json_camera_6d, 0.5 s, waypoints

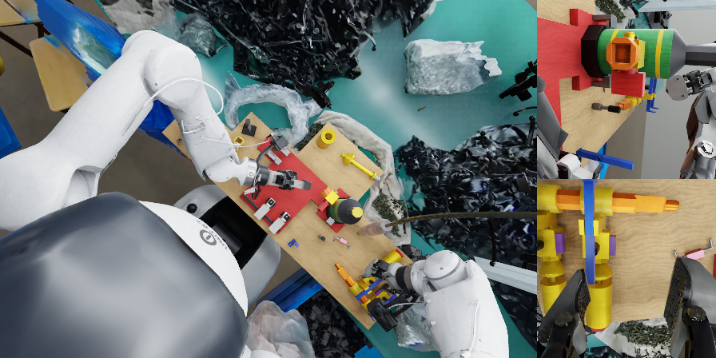R 296 277 793, -32 31 89, -66 -75 3, 60. L 100 14 827, 95 19 25, 24 10 -97, 99. Camera 985, 0 -8 -100
{"right": {"position": [0.296, 0.277, 0.793], "rotation": [-0.677, 0.584, -0.448, -0.663, -0.748, 0.025], "gripper": 0.060}, "left": {"position": [0.100, 0.014, 0.827], "rotation": [0.203, -0.978, -0.046, 0.240, 0.095, -0.966], "gripper": 0.099}}

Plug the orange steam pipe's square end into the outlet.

{"right": {"position": [0.325, 0.295, 0.841], "rotation": [-0.651, 0.488, -0.582, -0.631, -0.774, 0.057], "gripper": 0.061}, "left": {"position": [0.099, 0.014, 0.828], "rotation": [0.203, -0.978, -0.046, 0.241, 0.095, -0.966], "gripper": 0.100}}
